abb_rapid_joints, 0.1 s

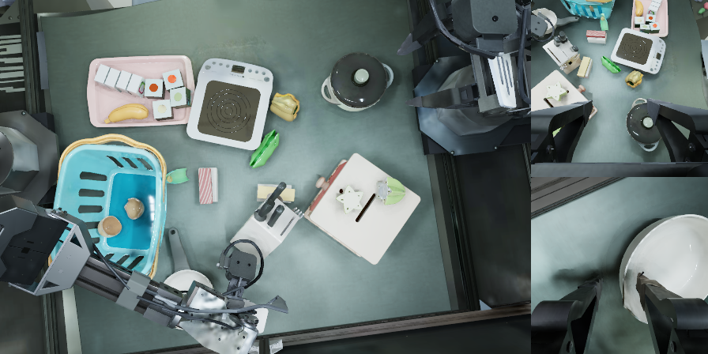R joints -38 49 -35 -8 90 -102, 333 -91 22, -4 -29 -96, -39 -88 28, 33. L joints -1 -54 39 2 63 -2, 3 250 298, 1 -66 -75, -100 -1 0, 62. Camera 143 36 774, -6 1 -100, 13 99 0
T_ROB_R: MoveAbsJ [-37.5,48.9,-34.5,-8.1,89.6,-101.7], vmax, fine, tool0;
T_ROB_R: g_MoveTo 32.9;
T_ROB_L: MoveAbsJ [-0.8,-53.9,38.6,1.6,63.1,-2.3], vmax, fine, tool0;
T_ROB_L: g_MoveTo 62.1;

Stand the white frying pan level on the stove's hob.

T_ROB_R: MoveAbsJ [-37.8,48.9,-34.6,-8.0,89.7,-101.3], vmax, fine, tool0;
T_ROB_R: g_MoveTo 28.5;
T_ROB_L: MoveAbsJ [-1.2,-53.0,39.1,2.1,63.2,-3.4], vmax, fine, tool0;
T_ROB_L: g_MoveTo 63.0;
